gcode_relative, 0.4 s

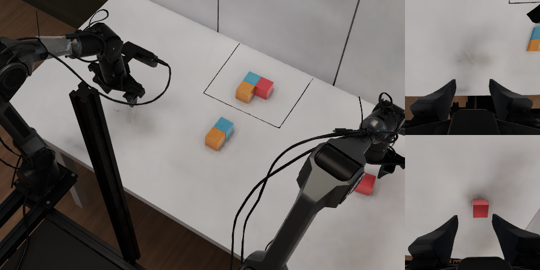R 422 -378 80, -1 -2 -100, 18 -98 2, 72. L 255 243 135, 7 -1 -100, -2 -100 1, 72. Camera -371 -396 1270, 47 29 -84, 53 -85 0

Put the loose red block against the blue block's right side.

T1 G91 G1 X1.9 Y-11.4 Z-4.8 A0.4 B-0.2 C0.5 S72.2
T2 G91 G1 X0.0 Y0.0 Z0.0 A0.0 B0.0 C0.0 S72.3
